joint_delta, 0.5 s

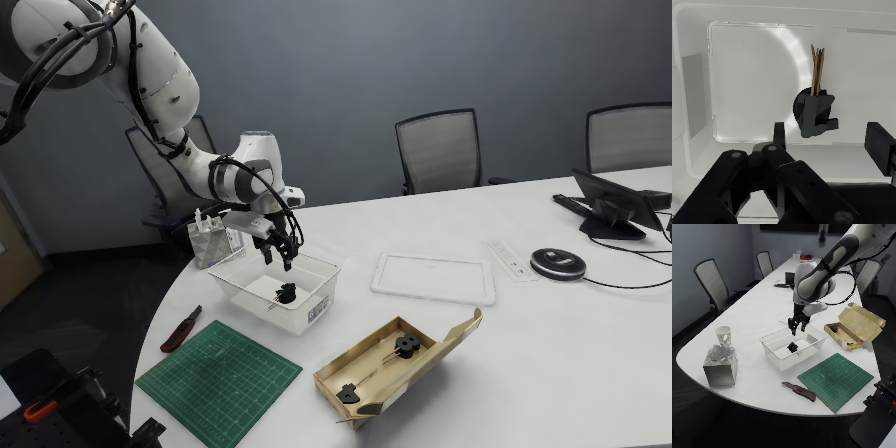R joints -4 47 8 -100 -9 146 8, 649 53 136, -2 3 -100, -1 100 3, 62. Camera 125 -531 631, 72 52 -46, 55 -83 -9

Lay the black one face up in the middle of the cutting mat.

R532561480559485512531501
